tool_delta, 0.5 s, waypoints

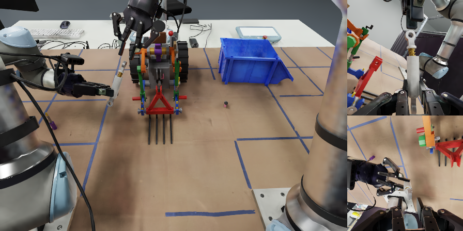R -128 273 527, -38 83 -42, 93 33 -19, 29. L -180 375 479, 96 -2 -28, -25 -54 -81, 21. Camera 562, 1 70 71, 100 -1 0

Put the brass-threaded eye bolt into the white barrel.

R501500501500500498499 L500500500500500500479
